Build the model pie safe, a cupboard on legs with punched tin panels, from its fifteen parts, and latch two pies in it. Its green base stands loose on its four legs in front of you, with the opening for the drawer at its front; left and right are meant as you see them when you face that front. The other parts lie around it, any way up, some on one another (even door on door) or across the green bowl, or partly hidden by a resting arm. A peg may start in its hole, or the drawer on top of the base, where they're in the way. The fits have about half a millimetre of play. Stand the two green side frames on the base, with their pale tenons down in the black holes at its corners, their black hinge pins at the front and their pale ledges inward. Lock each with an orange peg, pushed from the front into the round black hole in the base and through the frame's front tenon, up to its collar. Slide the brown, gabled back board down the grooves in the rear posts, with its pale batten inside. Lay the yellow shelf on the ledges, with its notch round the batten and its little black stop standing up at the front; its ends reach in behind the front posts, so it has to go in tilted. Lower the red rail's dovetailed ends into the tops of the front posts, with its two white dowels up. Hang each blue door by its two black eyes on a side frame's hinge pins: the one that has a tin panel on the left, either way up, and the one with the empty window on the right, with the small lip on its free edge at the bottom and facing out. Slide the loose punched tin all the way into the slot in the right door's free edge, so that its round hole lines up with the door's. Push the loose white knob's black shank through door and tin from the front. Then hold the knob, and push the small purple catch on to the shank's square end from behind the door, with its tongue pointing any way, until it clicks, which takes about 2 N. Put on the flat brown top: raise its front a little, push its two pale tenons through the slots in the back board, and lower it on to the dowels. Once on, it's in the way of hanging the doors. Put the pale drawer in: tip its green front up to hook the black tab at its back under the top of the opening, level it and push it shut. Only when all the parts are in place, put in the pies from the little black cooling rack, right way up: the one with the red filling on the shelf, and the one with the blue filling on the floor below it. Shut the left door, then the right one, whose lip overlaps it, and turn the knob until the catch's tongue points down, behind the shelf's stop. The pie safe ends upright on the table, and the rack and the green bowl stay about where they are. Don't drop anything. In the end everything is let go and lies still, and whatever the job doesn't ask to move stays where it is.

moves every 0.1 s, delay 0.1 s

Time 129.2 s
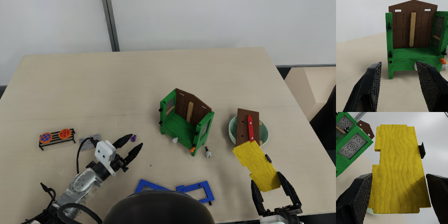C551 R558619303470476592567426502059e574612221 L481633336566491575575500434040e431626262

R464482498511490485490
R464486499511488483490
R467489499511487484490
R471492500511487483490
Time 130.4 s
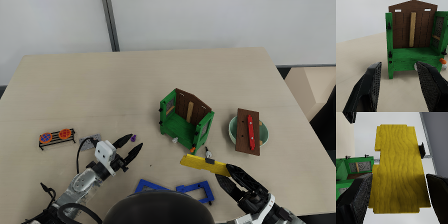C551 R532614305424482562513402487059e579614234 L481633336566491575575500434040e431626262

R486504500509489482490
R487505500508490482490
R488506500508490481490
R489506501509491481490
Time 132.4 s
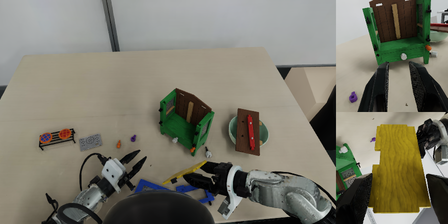C551 R516625309423549541438458433059e582603258 L487637324567495574574516434023e429625257

R498505503509499486490 L521512466506502510500
R498505502508499486490 L519512468505502510500
R498505502507499487490 L520511473505501509500
R499506501506499489490 L520510480504501508500
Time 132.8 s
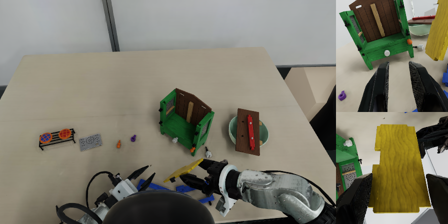C551 R515626310430555546434475429059e581602261 L493640314569497573571528435023e429626253

R500504501506499491490 L519510483503501507500
R500503501505500492490 L516509485502501506500
R500501502505500493490 L513508487502501505500e506509494
R500501501503499495490 L509506490501501503500e504507494
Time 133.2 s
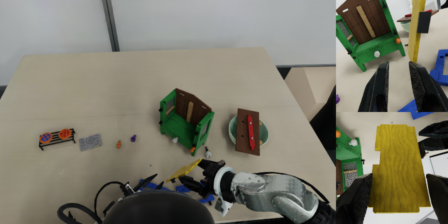C551 R515627310436559549432487428059e580602263 L499643310569499572568536436023e430629253

R499503502502499496490 L505503494
R498504504503499496490 L503501496
R497505505504499495490 L503501496
R498506505503499495490 L502501496
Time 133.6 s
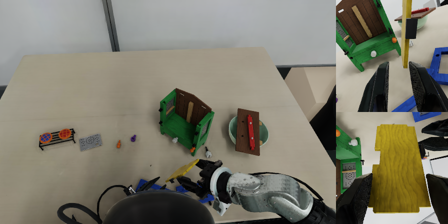C551 R513629310438560550432491427059e579603265 L501643309569500573567538436023e431630252

R498505504503499495490 L502501496
R500504504502499496490 L502502497
R501501503502500497490 L501502498
R501499502 L501501498
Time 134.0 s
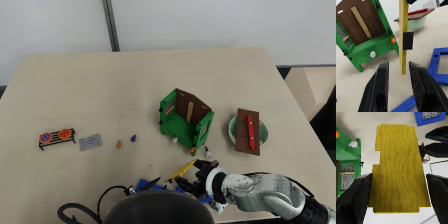C551 R512631311440561551433495426059e578605267 L501643308569500572567538436023e431630251

R501498502
R500497501
R500497501
R500498501
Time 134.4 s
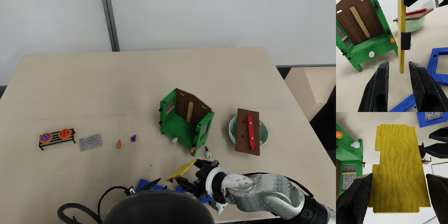C551 R513631312441562552432497427059e578605267 L501644308569500572567537436023e431630251

R500498501
hold
hold
hold
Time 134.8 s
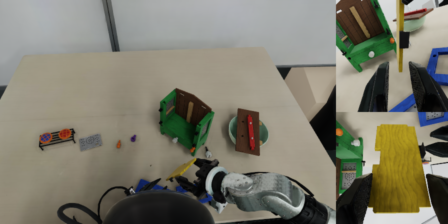C551 R513631312441562552433498426059e578605268 L501644308569500572567537436023e432630251

hold
L505502505
L510503509499500500500
L512504511
L507504508
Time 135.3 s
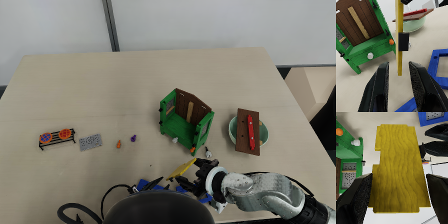C551 R513630312441562552433498426059e578605268 L503644309570500572567538436023e433632253

L506503507
L506501507
L507500508
L506500508
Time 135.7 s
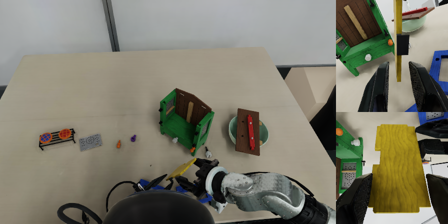C551 R513630312441562552433498426059e578605268 L506645311570500572566538435023e435633255

L506500508
L506500508
L505500505
L503500503
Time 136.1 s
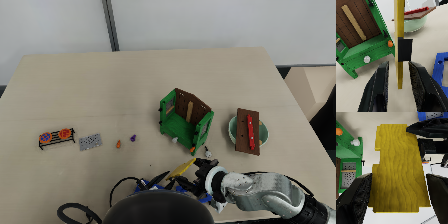C551 R513630312441562552433498426059e578605268 L507645314570501572566538435023e437634256

L501499502
L501498502499500498478
L501498502499500498478
L501498502499500498491
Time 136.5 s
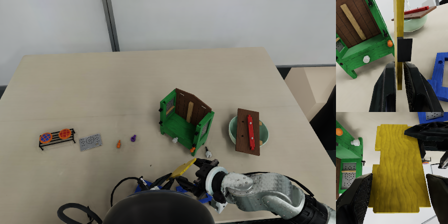C551 R513631312441562552433498426059e578605268 L508645314569501572567537435007e437635257

L502498501
L501498501
L501498500
L501498500
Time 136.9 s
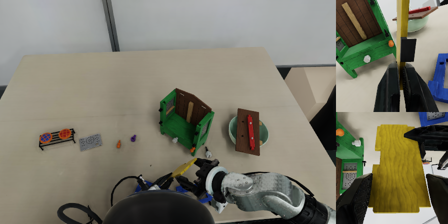C551 R513631312441562552432498427059e578605268 L508645314569501572567536435005e437635257

hold
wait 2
R500500500500499500523
R500500500500499500523
R500500500500500500519
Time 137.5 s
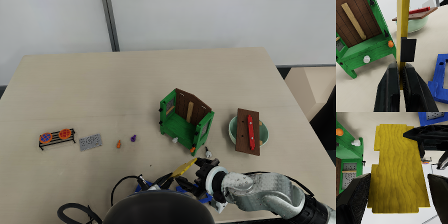C551 R513630312440562551433497426070e578605268 L508645314570501572567536435005e437635257

R502501502 L498502501
R502501501 L498502501
L498502501
L499502501
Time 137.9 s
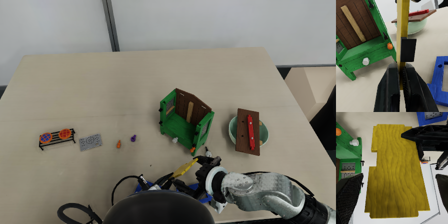C551 R513630312440561551433497426081e578604267 L508644314570500571567536435005e438635257

R510491493 L498501502495499496496
R518482485 L499500503490499490496
R512483486 L499499503491499491496
R506475486501498503500 L500497504491500490496
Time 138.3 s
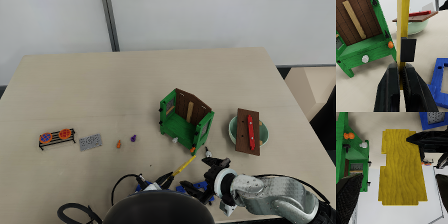C551 R518628310443563553431499428081e581599262 L508644315569500572569528434005e438635257

R508469485501499503500 L499496505490500489496
R509470486 L499496505490499489496
R503461491503498502500 L499496505491499490496
R503458494 L500496505491500490496
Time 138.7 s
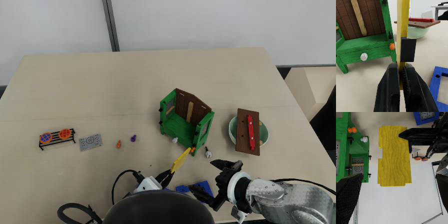C551 R522620305442562553431498427081e582593254 L508643317568500573573512432005e439636257

R505459493 L500495505491500490496
R503471494 L500496504493500493496
R502486496 L500494506491500490496
R501497498 L502492508489500487496
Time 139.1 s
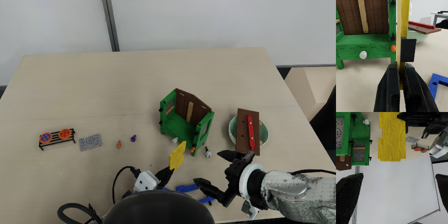C551 R523608304442561554432499427081e581588253 L507642318568500574574498432005e439636257

L501489511487499484496
L500490512486499484496
L500490512485499484496
L501490512485500484496
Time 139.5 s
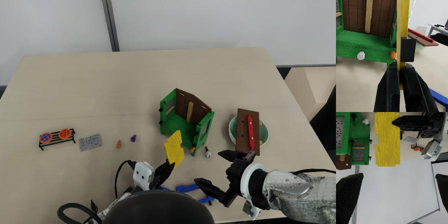C551 R523607303442561553432499427081e581588253 L507639322566499575572474436005e441637258

L501489512486500483496
L501489512486500483496
L501490513486499484496
L501490513486500484496
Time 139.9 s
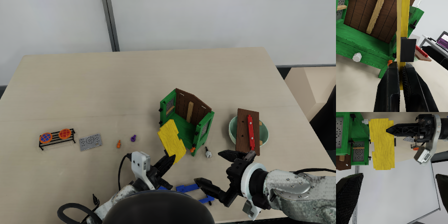C551 R523607303441561553432498427081e581588253 L508636326565498576565450443005e443638260

L501491513486499484496
L501491513485499484496e512505504
L501494509490500489496
L501495509492500490496
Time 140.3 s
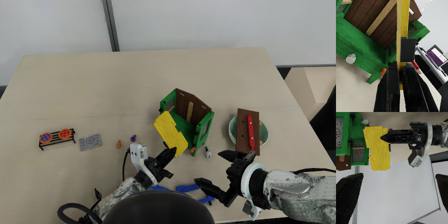C551 R523607303441561553432498427081e581588253 L508633330564499577554430454005e446639262

L501496508492500491496
L503494508492500489496
L503495507493500491496
L503497508494500493496
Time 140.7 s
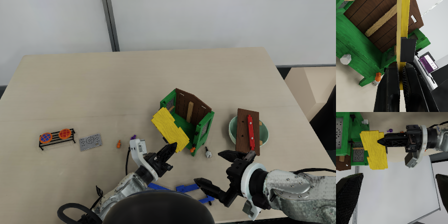C551 R523607303441561553432497427081e581588253 L508632333563499578546420462005e449640263

L504497508495500494496
L504498506496500495496
L503498503498501497496
L502498501
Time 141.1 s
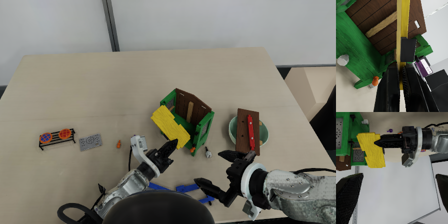C551 R523607303441561553432497427081e581588253 L509632336562500579541415467005e451640264

L502497500
L502496500
L502496500
L501497500
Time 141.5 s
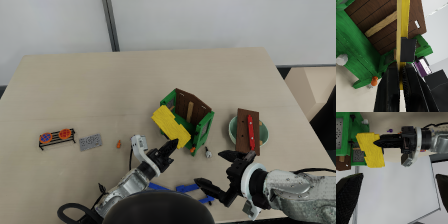C551 R523607303441561553432497427081e581588253 L509632336562499578540414467005e451640265

hold
hold
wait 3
L503501504500499501496
L505501508500498502496
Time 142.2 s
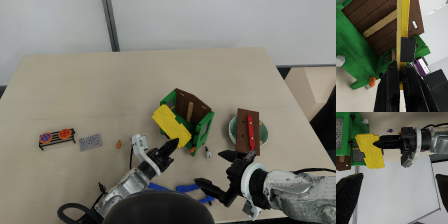C551 R523607303441561553432497427081e581588253 L510631336563499578539414467005e451640266

L509502513
L513503515
L515504517
L515504516
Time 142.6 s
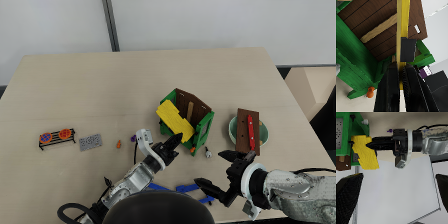C551 R523607303441561553432497427081e581588253 L513630341562499579540415467005e455639269

L510504511
L508504509
L508502508
L509501508
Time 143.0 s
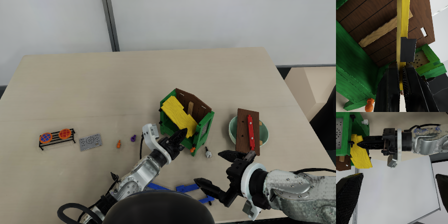C551 R523607303441561553432497427081e581588253 L516631345561500579541414468005e459637273

L507501506
L506501505
L507501504499501499496
L508501504498501497496
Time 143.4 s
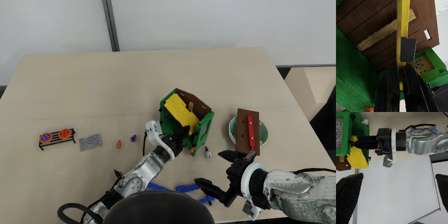C551 R523607303441561553432497427081e581588253 L518632348561500579541414469005e461636275

L507501504497501496496
L504501502498500498496
L503500501
L503498499
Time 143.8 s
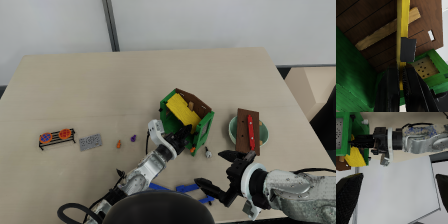C551 R523607303441561553432497427081e581588253 L520632349562501579538412471005e463636276

L502499499
L502499499
L502498499
L502499499
L502499499
hold
